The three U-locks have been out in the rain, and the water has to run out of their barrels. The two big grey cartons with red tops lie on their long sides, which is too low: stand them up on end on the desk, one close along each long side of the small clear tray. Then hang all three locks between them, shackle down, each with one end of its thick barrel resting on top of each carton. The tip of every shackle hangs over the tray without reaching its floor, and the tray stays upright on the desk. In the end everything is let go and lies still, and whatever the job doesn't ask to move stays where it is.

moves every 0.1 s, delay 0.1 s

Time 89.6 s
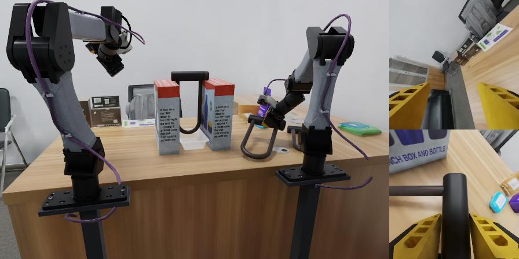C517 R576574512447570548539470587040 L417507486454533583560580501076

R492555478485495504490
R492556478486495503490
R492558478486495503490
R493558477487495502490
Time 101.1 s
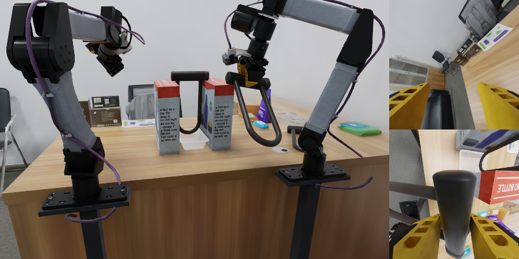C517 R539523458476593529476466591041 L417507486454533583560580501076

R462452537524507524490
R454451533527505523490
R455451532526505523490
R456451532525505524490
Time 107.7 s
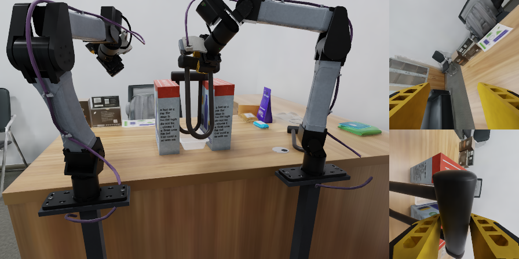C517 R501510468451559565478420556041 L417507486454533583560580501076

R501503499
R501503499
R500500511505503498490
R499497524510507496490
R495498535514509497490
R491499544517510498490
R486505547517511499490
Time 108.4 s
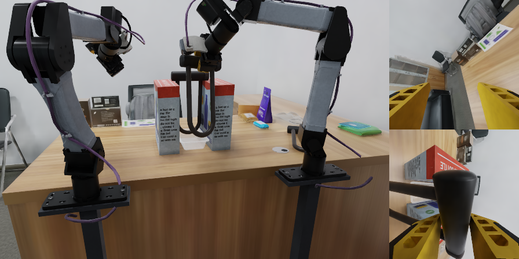C517 R502508472455556570480418553041 L417507486454533583560580501076

R482514545516512498490
R481525542514512496490
R482530539513512495490
R484529538512512495490
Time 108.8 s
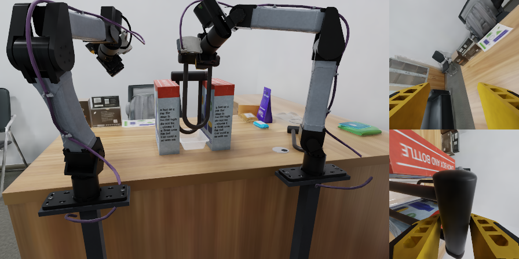C517 R500507484462544581489411543041 L417507486454533583560580501076

R487525537513513496490
R489520537513514498490
R490519536513515498490
R491520535511516499490
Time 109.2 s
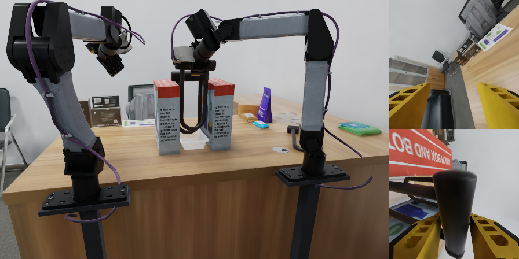C517 R497511493471537588492407536041 L417507486454533583560580501076

R491522532510515499490
R493520525508511498490
R495520516505507497490
R497519510503504497490
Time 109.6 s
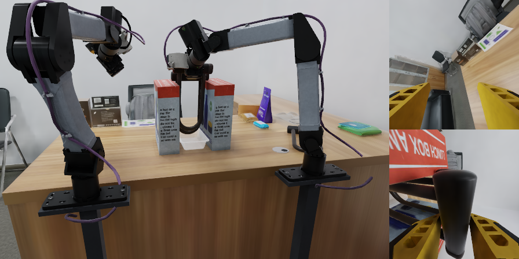C517 R495515500480530593496405530041 L417507486454533583560580501076

R497522507502503497490
R497526506501502496490
R496529506501502496490
R496530505500501495490
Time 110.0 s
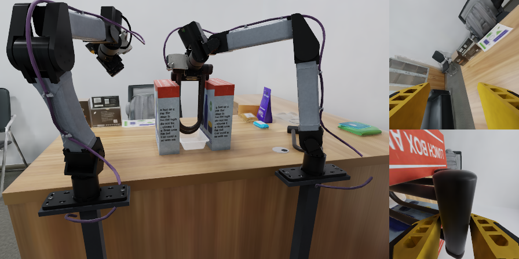C517 R495515501481529594497404529041 L417507486454533583560580501076

R496530505500501495490
R496529505500501495490
R496527505500501495490
R496525505500501495490
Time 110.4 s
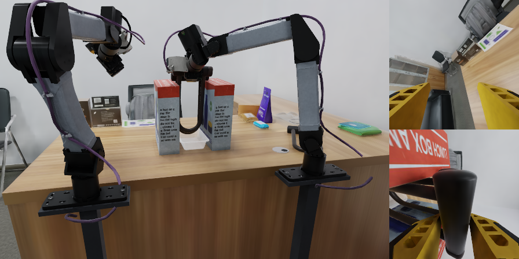C517 R495517501481529594497404529041 L417507486454533583560580501076

R496524505500501495490
R496524505500501495490
R496524505500501495490
R496522505500501495490
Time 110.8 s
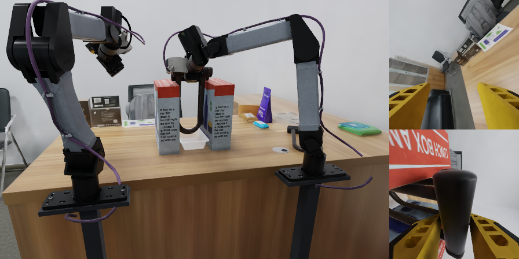C517 R495518501481529594497404529041 L417507486454533583560580501076

R498516503500501496490
R501505502
R502502501
R502502501
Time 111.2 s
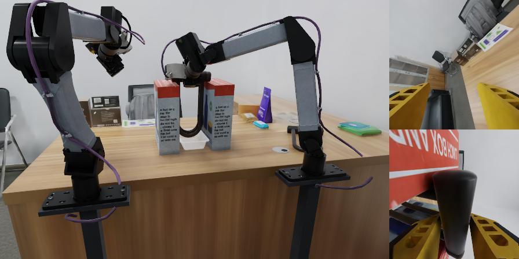C517 R493523502482530594494404529041 L417507486454533583560580501076

R502502501
R502502500
R502502500
R502502500
R502502500
R502501500
R502501500
R501501500
R501502500499500499536
R501502500499500499536
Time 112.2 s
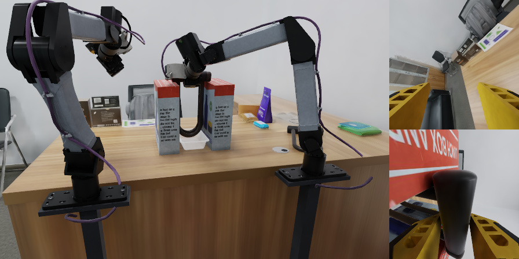C517 R494522502483528594495404528047 L417507486454533583560580501076

R500505499498499498523
R498515495495495493500
R498515496495495493500
R498515495495495493500
R498515496495496494500
R498515496495496494500
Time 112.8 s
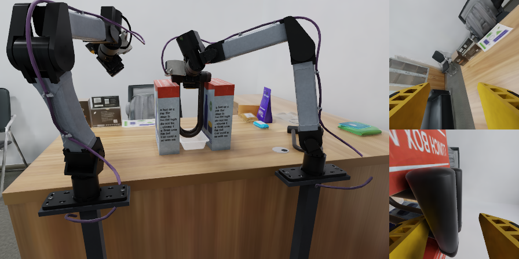C517 R494519503485525596500403525076 L417507486454533583560580501076

R499514496495496494500
R499512497496497495500
R500508498497499497500
R501505499
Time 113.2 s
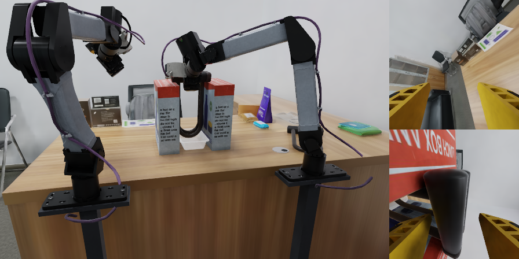C517 R494522502483529594495404528076 L417507486454533583560580501076

R501502500
hold
hold
hold
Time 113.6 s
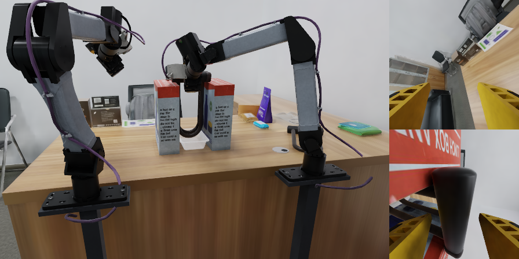C517 R494523502483530594493405530076 L417507486454533583560580501076

R500497494
R501495487
R503493480
R505490475501500500500
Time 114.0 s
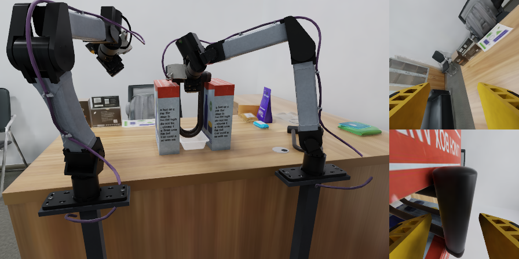C517 R494523501483531594494405530076 L417507486454533583560580501076

R508486469499500500500
R513485467496500499500
R525479477488501497500
R536471487483502497500
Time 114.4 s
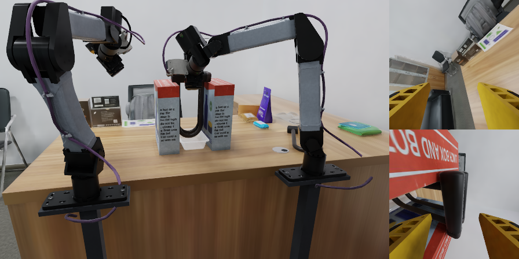C517 R495519492480534592494406533076 L417507486454533583560580501076

R544476501480503496500
R549489509479503494500
R549504513478503491500
R544515513478502489500
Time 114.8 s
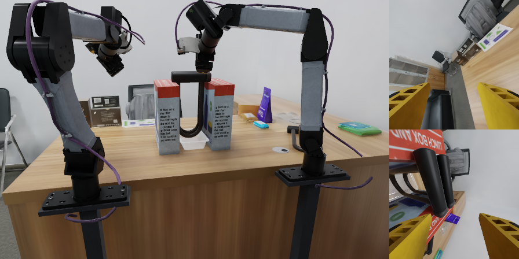C517 R507505494482546587500412547076 L417507486454533583560580501076

R540518513479501490500
R538521514479501491500
R525521508484499492500
R522523509485499492500
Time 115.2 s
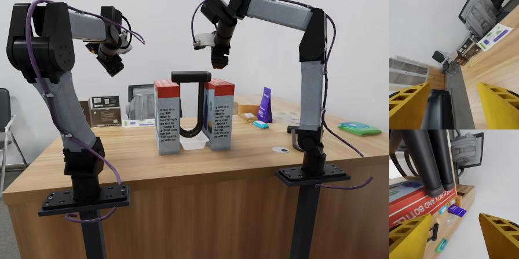C517 R522504501489561578501421562076 L417507486454533583560580501076

R523526511484498492500
R529524516483499492500
R522521514487499493500
R519525512486498493500
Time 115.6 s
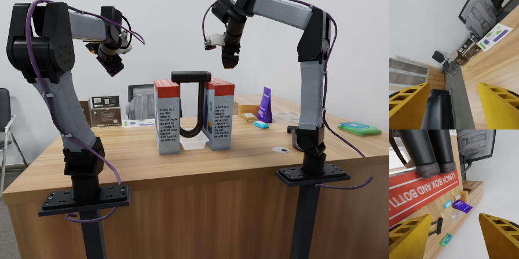C517 R535506506493571570504430571076 L417507486454533583560580501076

R520530513484497492500
R527531518483498493500
R520527514486498493500
R519527511486497494500
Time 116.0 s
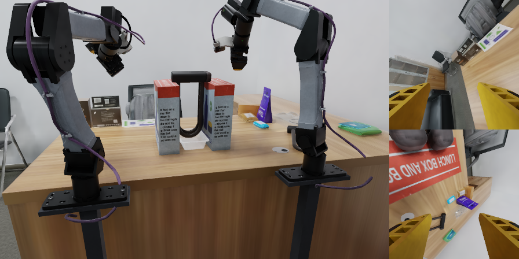C517 R545510511498578562506438578076 L417507486454533583560580501076

R520528512485497495500
R527531516483498495500
R521528513486498495500
R519530511486496495500
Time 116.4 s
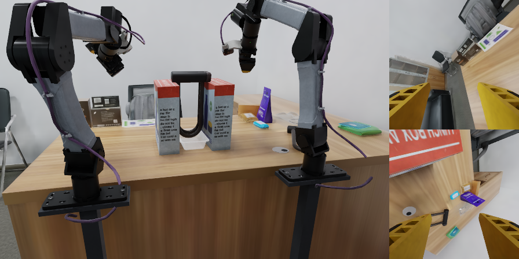C517 R554514515501584555509446583076 L417507486454533583560580501076

R521531510485496496500
R528534514484497496500
R521530512486498496500
R520531510486497497500
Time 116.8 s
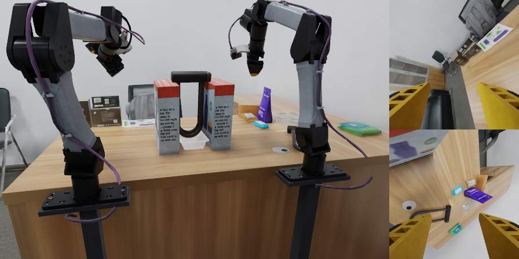C517 R563518518503588548511452587076 L417507486454533583560580501076

R521531510486497498500
R528534512484497498500
R523530510486497498500
R521532508486496499500
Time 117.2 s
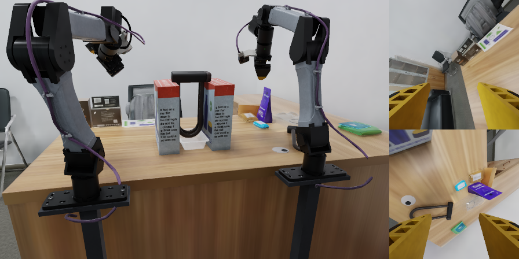C517 R572523522505591541514459590076 L417507486454533583560580501076

R522533506486496499500
R528535508485497500500
R522533507486497499500
R521534506486497500500
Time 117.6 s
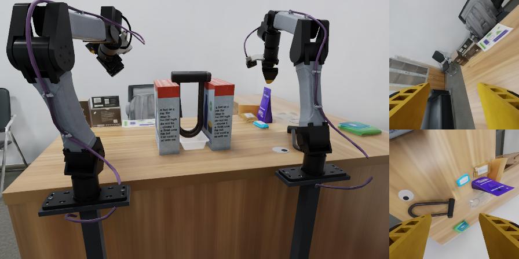C517 R582528525506594534517466592076 L417507486454533583560580501076

R522534505486497501500
R527537507486497502500
R523533505487497501500
R522535504487497501500
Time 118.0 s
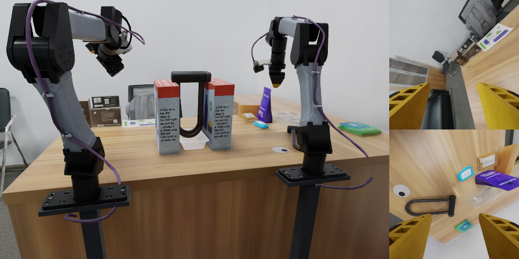C517 R591533529507596528520472594076 L417507486454533583560580501076

R522535504487496502500
R527539504486497503500
R522535502487497503500
R522537500487497503500
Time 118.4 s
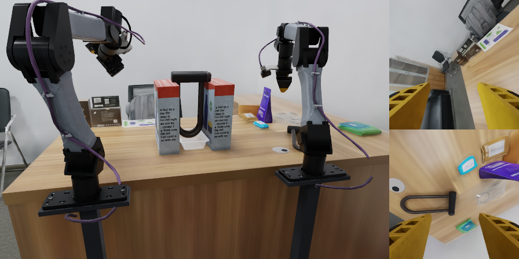C517 R601539531507597522523477594076 L417507486454533583560580501076

R521537500487497503500
R526541501486498504500
R521537499487498503500
R520540497487497504500
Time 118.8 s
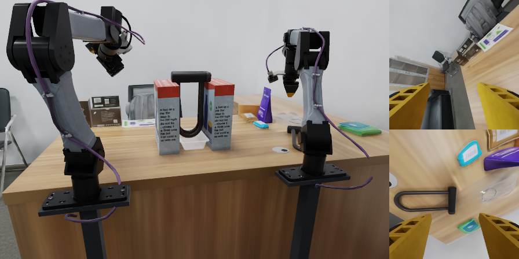C517 R610546533507598517527482595076 L417507486454533583560580501076

R520540496487497504500
R525544498487498505500
R520540497488498505500
R519543496488498505500
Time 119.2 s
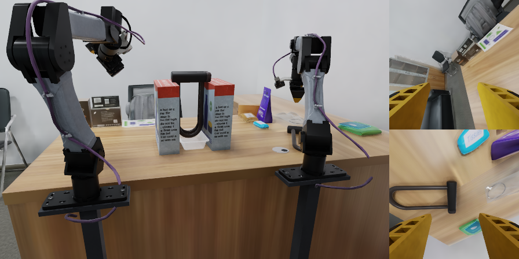C517 R619553534507599511530487595076 L417507486454533583560580501076

R517543496488497506500
R519546498488497506500
R516543497489498506500
R510542493488498506500
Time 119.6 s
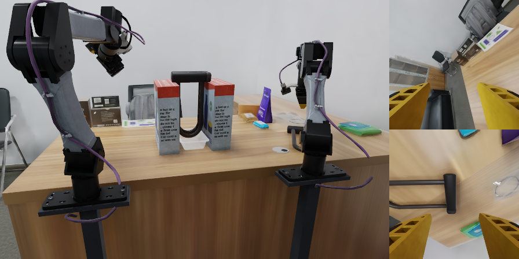C517 R627560535505600506533492594076 L417507486454533583560580501076

R503539493489497506500
R500538494490497506500
R500538493490497506500
R500535494490498506500
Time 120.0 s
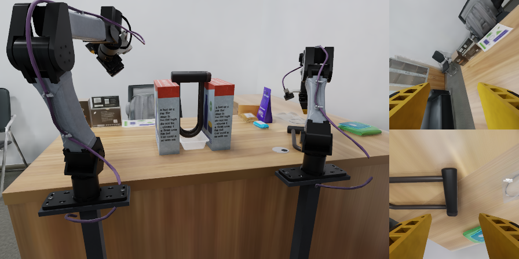C517 R631567534504600501534497594076 L417507486454533583560580501076

R500534494491497506500
R499533494491497506500
R498531492491497506500
R498530493491497506500
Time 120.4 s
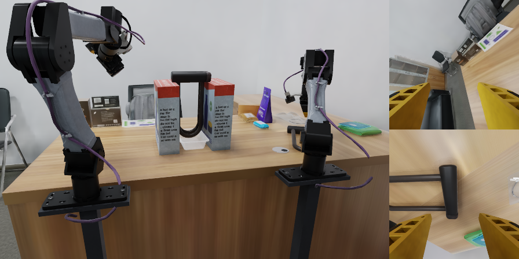C517 R632570534503600499535499594076 L417507486454533583560580501076

R498530493491497506500
R496528493492497506500
R494525491492497506500
R494523491492497506500
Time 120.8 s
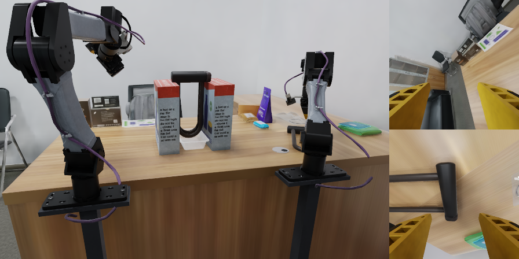C517 R633572535503600498536500593076 L417507486454533583560580501076

R494523491492497506500
R494523491492497506500
R494523491492497505500
R494520491493497505500
R495512491494497504500
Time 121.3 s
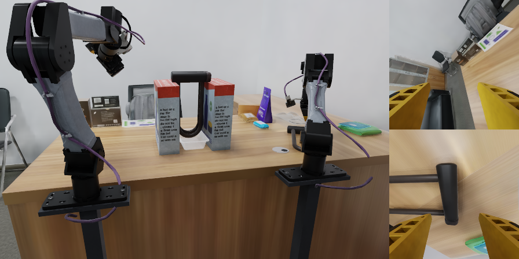C517 R633576535500600496535504594076 L417507486454533583560580501076

R496505492496498503500
R497503493496499502500
R498502495
R499502496
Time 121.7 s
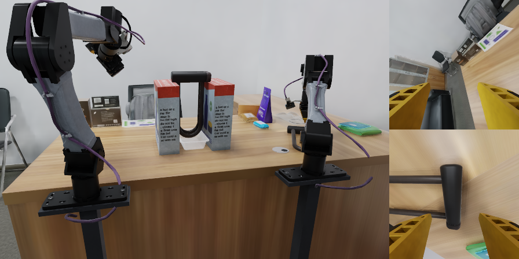C517 R632578533498600493533508594076 L417507486454533583560580501076

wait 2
R500498501
hold
R500498501
R500498501
R501498501
hold
R501498501
R501498501
R500504500501500499480
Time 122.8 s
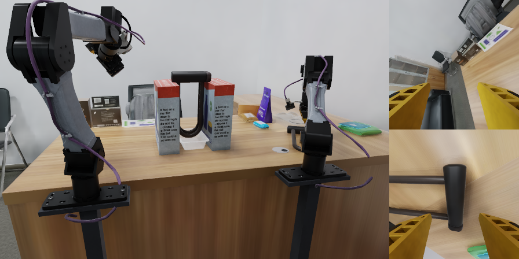C517 R632578532497600491533510594076 L417507486454533583560580501076

R500511499501500499480
R500519499501500499489
R502518503504500498500
R504512508507500497500
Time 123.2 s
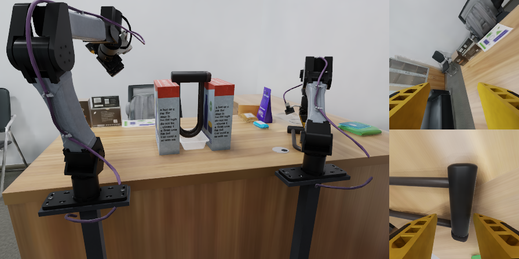C517 R631584530495599486533515593056 L417507486454533583560580501076

R503505507506500497500
R503500507506500497500
R503497507507500497500
R503499506506500497500
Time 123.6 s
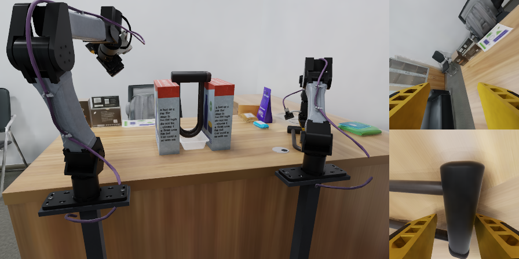C517 R631590530495599486532514593056 L417507486454533583560580501076

R503497506506500497500
R503498507506500497500
R503501507506500497500
R503501507506500497500
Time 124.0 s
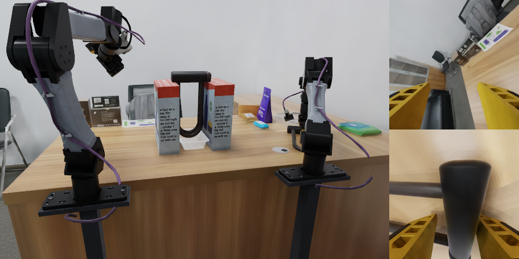C517 R631592529496599487533514594056 L417507486454533583560580501076

R503501507505500497500
R503501507505500498500
R503501507504500498500
R503501507504500498500
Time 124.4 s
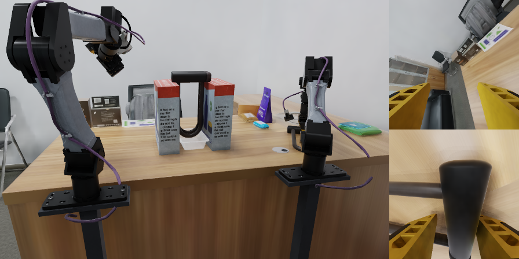C517 R631592529496599488533513594056 L417507486454533583560580501076

R503501507504500498500
R503501507504500498500
R503501506504500498500
R502500504503500498500
R502500502
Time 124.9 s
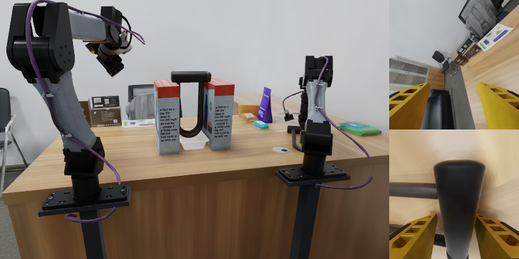C517 R631592531497600491533509594056 L417507486454533583560580501076

hold
hold
R500499498
R499499497
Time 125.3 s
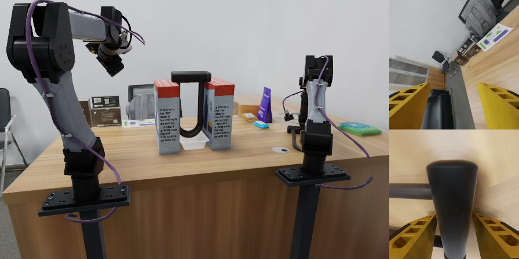C517 R632592532498600493533507594056 L417507486454533583560580501076

R499499497
R499499498
R499499498
R499499498
R499499498
R499499498499500501460
R499499498499500501460
R499499499499500501460
R500499499499500500460
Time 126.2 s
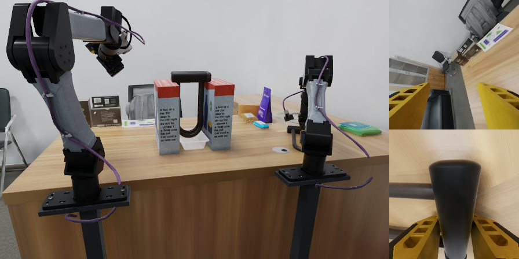C517 R631592531498600493533508594041 L417507486454533583560580501076

R500499499499500500460
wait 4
R499476499
R498452498501499500490
R488432495505497500490
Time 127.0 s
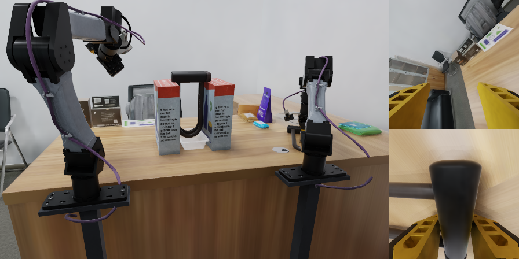C517 R632592532498600492533508594041 L417507486454533583560580501076

R478416488508494500490
R479426483506495501490
R481434484505495500490
R470431482507494501490
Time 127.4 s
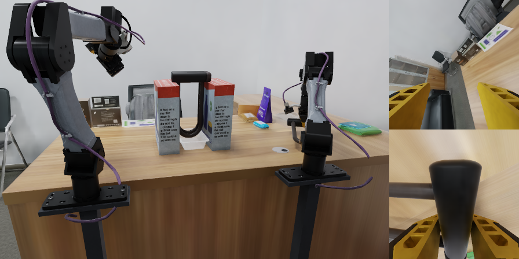C517 R630581532499600496531504595041 L417507486454533583560580501076

R459427479508493502490
R463434481507493502490
R456425481510493502490
R468439484509495502490
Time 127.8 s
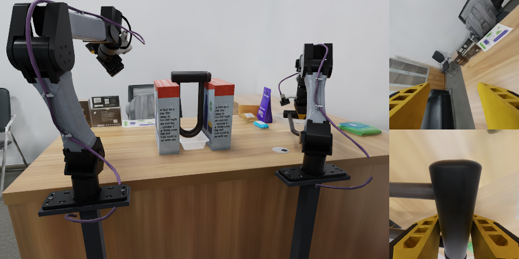C517 R622571530499600499525502597041 L417507486454533583560580501076

R462436478510495502490
R454433473510495502490
R461441476509496502490
R455435475511496503490
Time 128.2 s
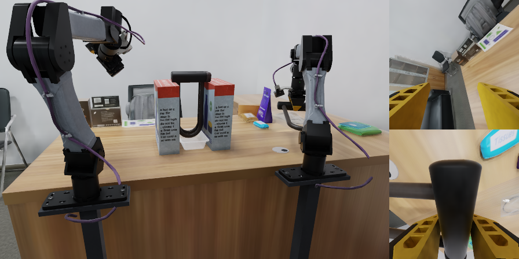C517 R613560527499600504519497598041 L417507486454533583560580501076

R452434472513496503490
R447431468514496503490
R457442472512497503490
R456441470513497504490
